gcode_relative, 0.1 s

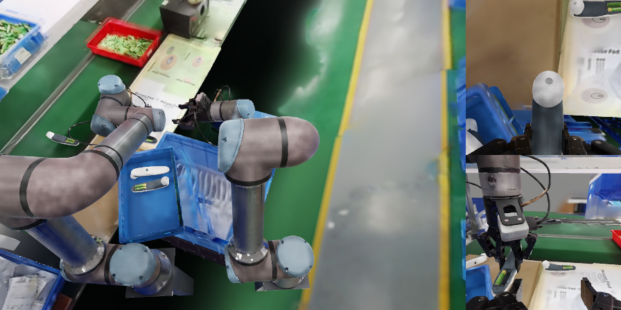R 565 143 291, 26 89 -37, 96 -28 0, 70. L 522 319 208, 0 1 -100, 93 -37 0, 33. Camera -127 -50 1181, 49 -2 -87, -5 -100 0

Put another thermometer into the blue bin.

T1 G91 G1 X0.0 Y0.0 Z0.0 A0.0 B0.0 C0.0 S70.5
T2 G91 G1 X-27.7 Y-5.3 Z-1.7 A0.0 B-0.1 C4.4 S0.0
